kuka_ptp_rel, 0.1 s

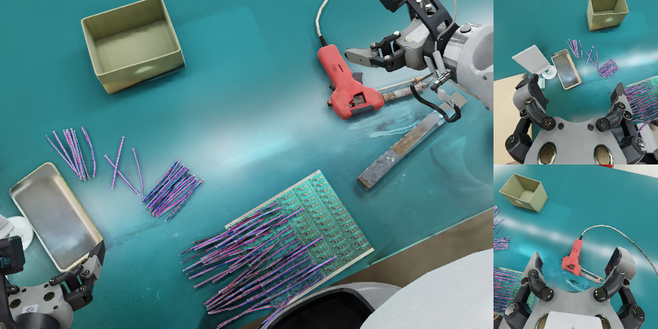R joints 43 -44 -71 -127 38 33 -27, 454 -199 197, 78 23 -58, 29 -96 0, 121. L joints 110 -81 -123 -132 51 -30 -60, 349 348 192, 78 -21 -59, -24 -97 3, 121. Camera 175 149 850, 25 -12 -96, -44 -90 0

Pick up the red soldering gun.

R: PTP_REL {A1 0.02, A2 -2.77, A3 -0.48, A4 -0.01, A5 1.31, A6 -1.39, A7 -1.11}
